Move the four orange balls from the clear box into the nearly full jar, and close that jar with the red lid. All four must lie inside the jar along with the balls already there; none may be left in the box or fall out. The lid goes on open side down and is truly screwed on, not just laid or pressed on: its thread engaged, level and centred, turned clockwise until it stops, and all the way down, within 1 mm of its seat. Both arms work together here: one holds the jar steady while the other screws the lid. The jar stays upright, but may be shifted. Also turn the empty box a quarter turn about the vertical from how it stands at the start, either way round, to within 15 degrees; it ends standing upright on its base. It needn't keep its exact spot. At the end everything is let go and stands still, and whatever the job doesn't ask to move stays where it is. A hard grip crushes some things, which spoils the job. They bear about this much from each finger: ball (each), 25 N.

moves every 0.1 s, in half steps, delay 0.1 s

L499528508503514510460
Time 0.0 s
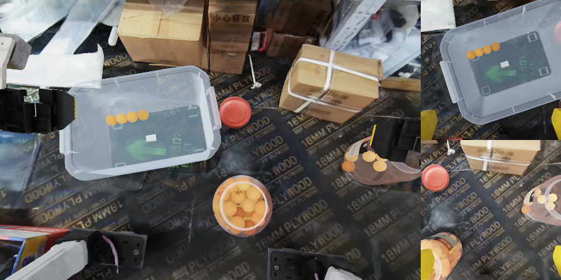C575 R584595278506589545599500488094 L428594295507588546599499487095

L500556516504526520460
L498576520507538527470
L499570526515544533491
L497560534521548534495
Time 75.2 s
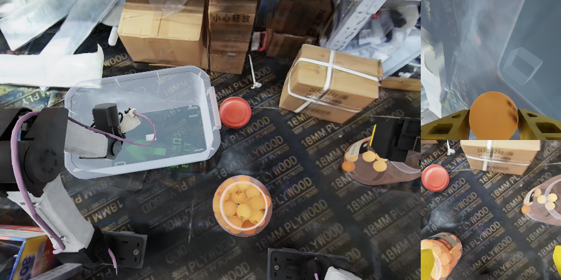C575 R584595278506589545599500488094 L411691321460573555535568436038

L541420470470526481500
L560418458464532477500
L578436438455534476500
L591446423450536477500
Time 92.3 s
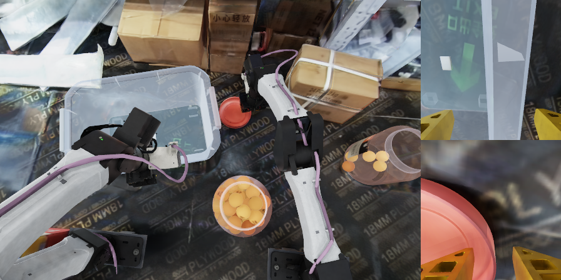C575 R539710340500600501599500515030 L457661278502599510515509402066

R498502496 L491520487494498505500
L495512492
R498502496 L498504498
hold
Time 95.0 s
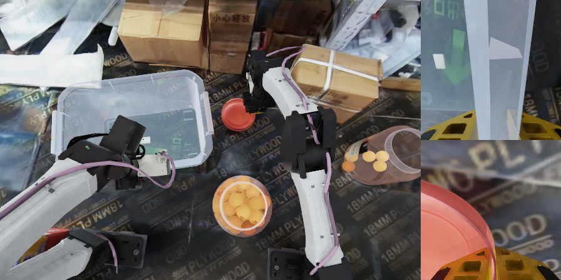C575 R541697333501600493600499509002 L450663274501600508514508401022

R513392493514512503499 L487500491498478502490
R516386478510514501499 L489500489498468502490
R510398499516510502499 L489500491498468502490
R508394501518510502499 L489500493498462502490
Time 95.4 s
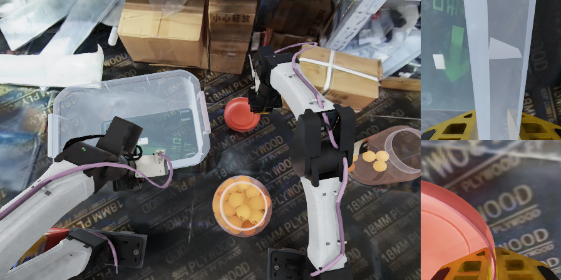C575 R543687328501600493600499504002 L449663274501600508518508402022

R510396483514510503499 L491500495498458500490
R511392469512510501499 L494500497496454500490
R509406485514510501499 L494500497498460500490
R508404481516510502499 L496500500498460500490
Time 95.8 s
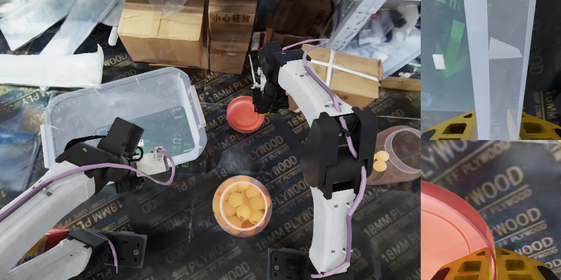C575 R545677323501600494600499501002 L449663273500600508530508405022

R509408469514510501499 L498500504498458500490
R509404451510510501499 L501500508498454500490
R505414473514508501499 L499500508498460500490
R503414468514506501499 L501500510498458500490
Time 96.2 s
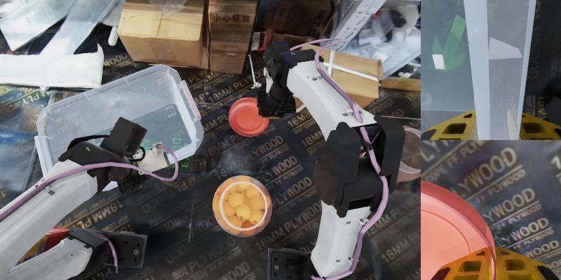C575 R546667316501600494600499498002 L450663273499600508541507409022

R502420456512506501499 L501500514498454500490
R504418439510508501499 L506500516498450498490
R502426460512506501499 L501500514498458498490
R498426456514506501499 L503500514498458498490
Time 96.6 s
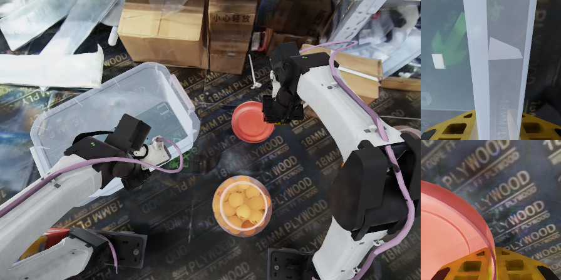C575 R547659308501600495600499495002 L451663275498600507553507415022

R495432446512504501499 L506500518498456498490
R495432428510504501499 L508500521498452498490
R493438452512504501499 L506500518500458498490
R493438450512504501499 L508500519500458498490
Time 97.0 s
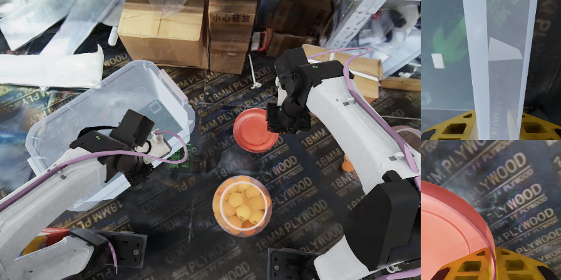C575 R547652299501600495600499493002 L452663277496600506563507423022

R492444440510504501499 L508500523500456498490
R494446420508504501499 L511500529500452496490
R494450440508504501499 L508500523500458496490
R494452440510504501499 L508500525500458496490
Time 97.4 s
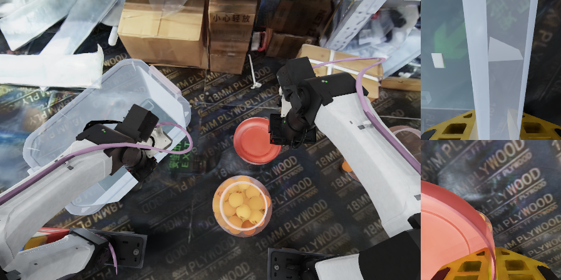C575 R547646289500600496600499492002 L453663280495600505573507432022

R494458434508504501499 L511500529500456496490
R496460414508502501499 L513500535500452496490
R496460438510502501499 L511500529502460496490
R498464436510502501499 L511500531502458496490
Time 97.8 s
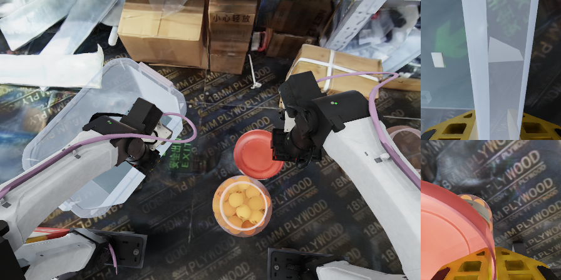C575 R546642279500600497600499491002 L455663283494600504582507443022

R497472432508504501499 L511500535502456496490
R499476412506504499499 L516500543502452496490
R500474434508504501499 L511500535504460496490
R502478434508504501499 L509500535504460496490
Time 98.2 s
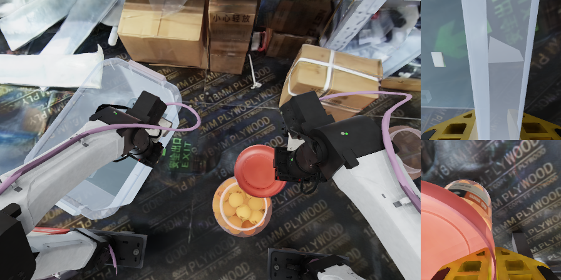C575 R546638268500600497600499491002 L457663286493600502589507454022

R503484427506504501499 L510500539504458496490
R503490411 L511500547503452494490
R504486433506502501499 L508500541503460494490
R504490461506504501499 L507500550504454496490
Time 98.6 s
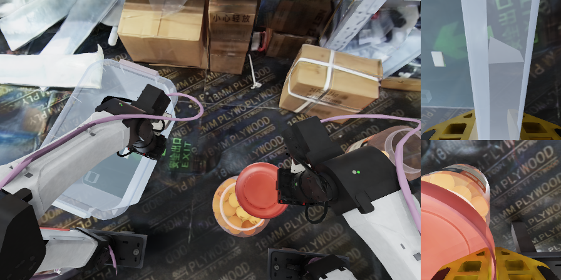C575 R546636257500600498600500491002 L458663290493600501594507466022

R503496486506504499499 L506500560504446496490
R501500494506502499499 L505500568505440493490
R502498496506502501499 L500500564506442495490
R502498496506500501499 L497500557506446495490
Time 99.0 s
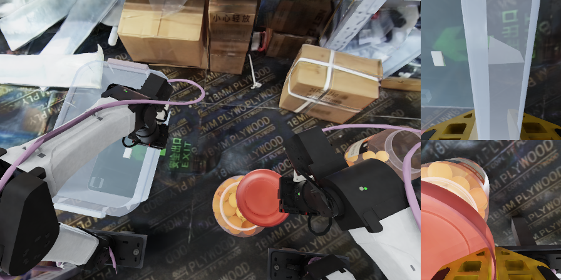C575 R546636254500600498599500490002 L460664296493600500598507483022

R502498496506500501499 L498500544506458495490
R502498498508500501499 L496500541506462495490
R500496502508500501499 L496500539506466495490
R498498504 L496500543506464495490
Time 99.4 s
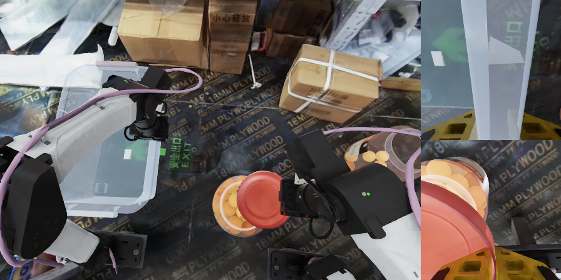C575 R546636253500600499599500489002 L460664300493600499600507497022

R497500506 L496500543506466495490
R499502506 L494500543506466495490
L494500543506468497490
L496500537508472497490
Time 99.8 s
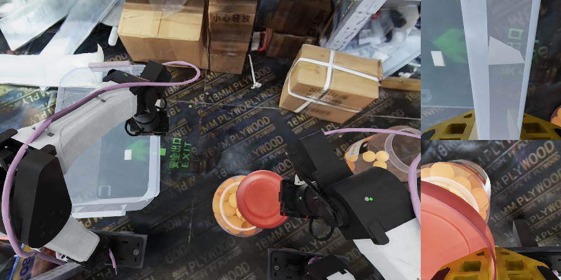C575 R546635253499600501599501489002 L459664303493600498600507506022

L495500531508478497490
L495500527508482497490
L495500527508482497490
L494500525508482497490
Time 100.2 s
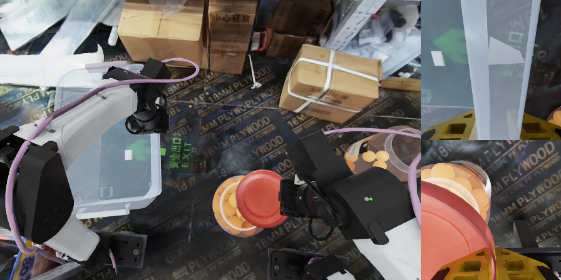C575 R546635253499600501599501489002 L459664304493600498599507509022

L495500527508482497490
L496500524506484497490
L500500520506490497490
L504500516506496497490
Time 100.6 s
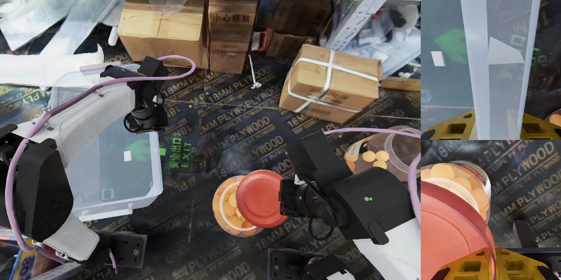C575 R546635253499600501599501489002 L458664305493600497599507516022

L505500512
L505500512
L505502510
L505500510
L505500510
L505502510
L505502510
L505502510
L505500510
L505500510
L503500506504500498534
L500500500504500498534
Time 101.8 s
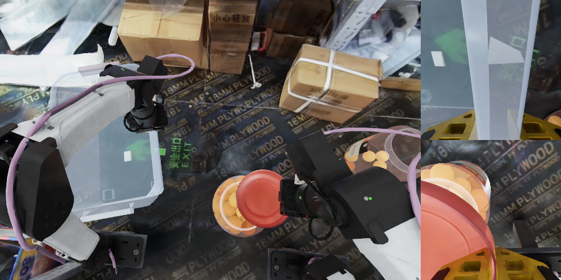C575 R546635253499600501599501489002 L458664305494600498598506517025

L498500496502502500527
L487500471490508505500
L482452458485510510500
L479406452483512510500
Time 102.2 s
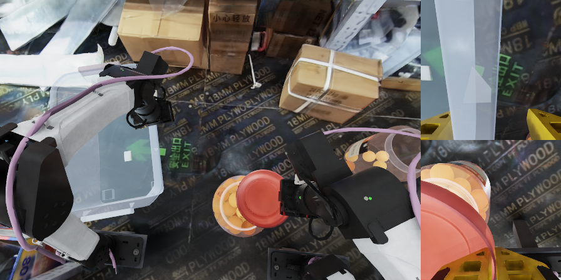C575 R546635253499600501599501489002 L461664311499600507597499522054

L481368452488508501500
L485344451497504492500
L492344440502500484500
L499356432504498478500
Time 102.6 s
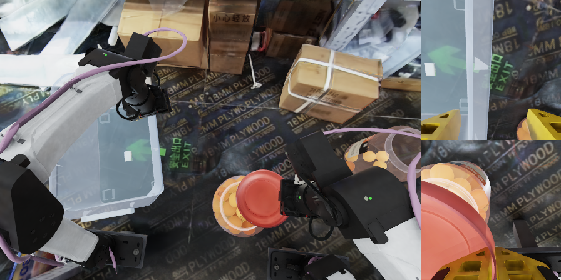C575 R546635253499600501599501489002 L462647313504599513597493525054

L517370424505496473500
L527376423507496471500
L542378420511494469500
L552378419513494467500
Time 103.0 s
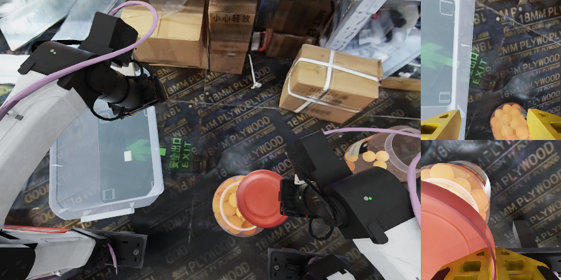C575 R546635253499600501599501489002 L465627310520595525591473531054

L568386411515494466500
L572392413517492466500
L574404410517490466500
L574418410517488466500
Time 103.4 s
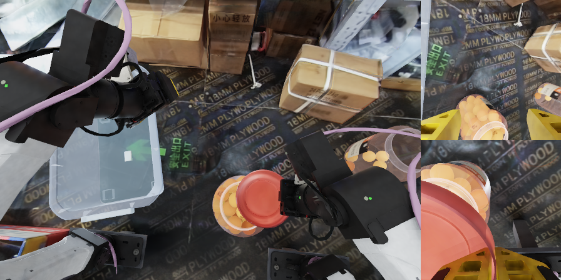C575 R546635253499600501599501489002 L478608301538584539580449532054

L562446414515486472500
L551464423514484479500
L536476436515482485500
L530484441517480484500
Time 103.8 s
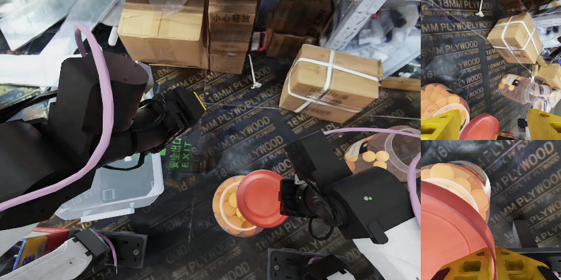C575 R546635253499600501599501489002 L493597288552570548566431530054

L528490439519480484500
L526492441519480486500
L523498444521478486500
L521506444523476486500
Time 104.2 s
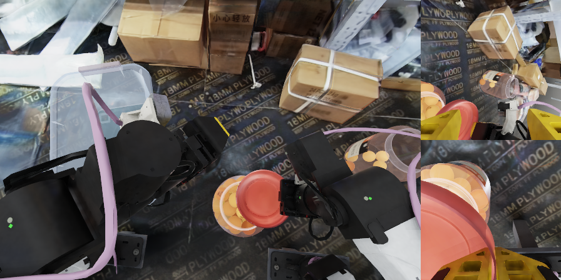C575 R546635253499600501599501489002 L503595277559560555553421529054

L516516442525474486500
L511520445525474486500
L505522449527472485500
L501526452527472485500
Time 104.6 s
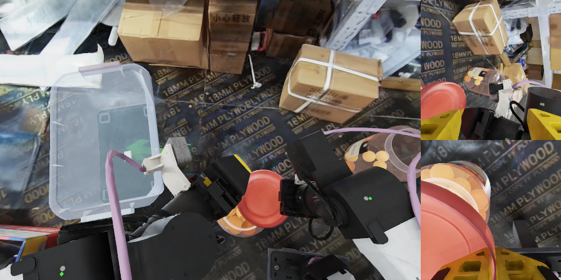C575 R546635253499600501599501489002 L511599265562549562541413527054

L491516473523476492500
L488522475523476492500
L489534471524478494500
L494556454524480498500
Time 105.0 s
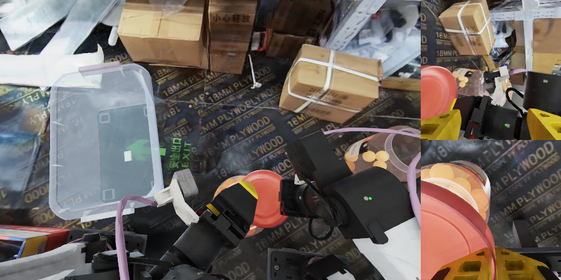C575 R546635253499600501599501489002 L515602257562536570527407524054

L491546467522484502500
L487542473522480500500
L483544471524480498500
L486560459524480498500
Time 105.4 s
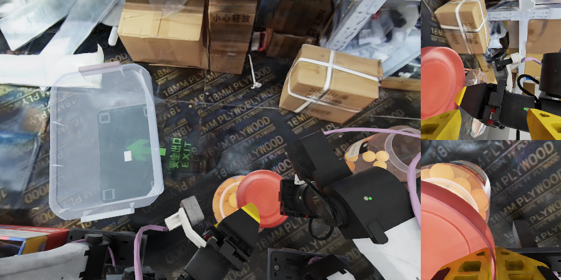C575 R546635253499600501599501489002 L518610249560528575518404521054

L483552468522484504500
L479546474522482502500
L479546474524482498500
L481558468524482500500
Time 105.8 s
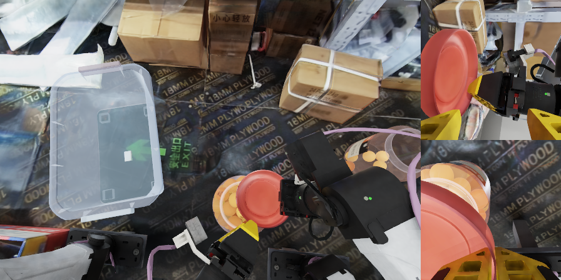C575 R546635253499600501599501489002 L519619241558520579510402517054

L479554474522484504500
L480536484522484502500
L481524490522484500500
L481526492522484504500
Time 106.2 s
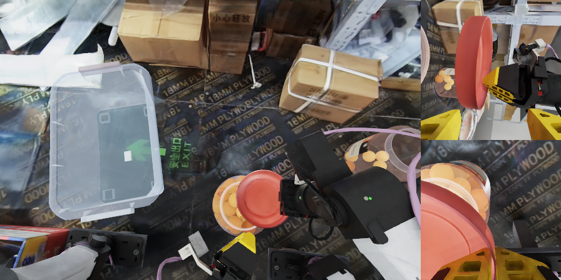C575 R546635253499600501599501489002 L520628236556512582502401513054

L483524494523486510500
L483516494521488512500
L483512496521490514500
L483514494520492516500
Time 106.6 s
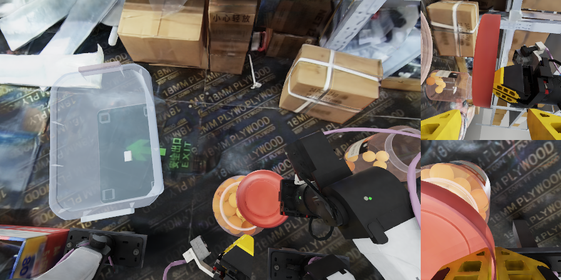C575 R546635253499600501599501489002 L521632235553505585493401510054

L483516494520492518500
L483516494520492520500
L483514494518492522500
L483508496516494525500
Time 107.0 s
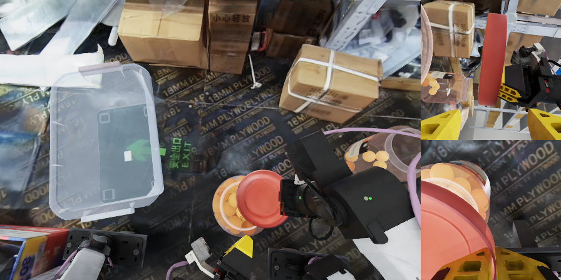C575 R546635253499600501599501489002 L521634234551500586489401507055

L483502496514496525500
L486506497515496529500
L487512495515496533500
L487514495517498534500
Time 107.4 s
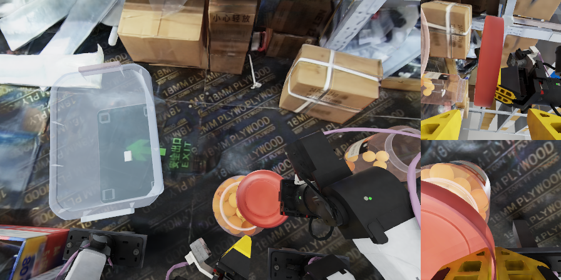C575 R546635253499600501599501489002 L521633234549499587485401507055

L490514497515498533500
L494510499513498527500
L498506500510498519500
L500500500505500512500
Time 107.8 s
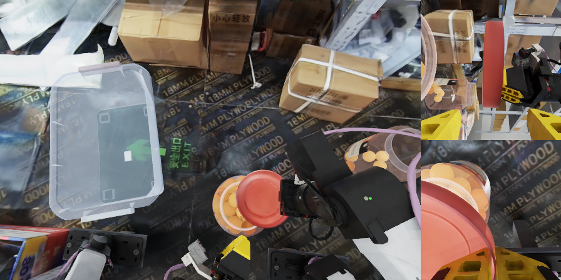C575 R546635253499600501599501489002 L519635234549500587496400502055

L500498500
hold
hold
hold
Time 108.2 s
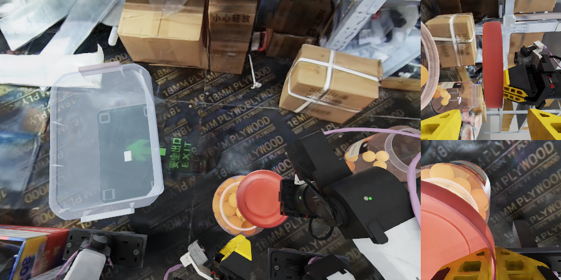C575 R546635253499600501599501489002 L519635234548500587502400499055

L500498500497500494500
L509498511
L514498523500500498500
L516498523
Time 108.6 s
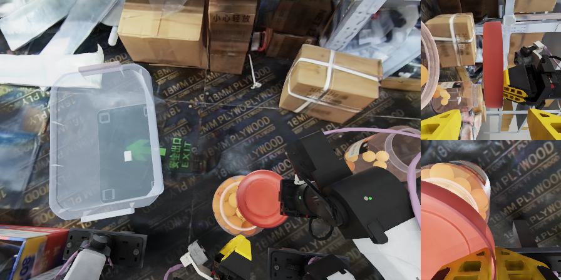C575 R546635253499600501599501489002 L519635234548500588501400499055

L519498526
L520498522
L520498520
L519498514
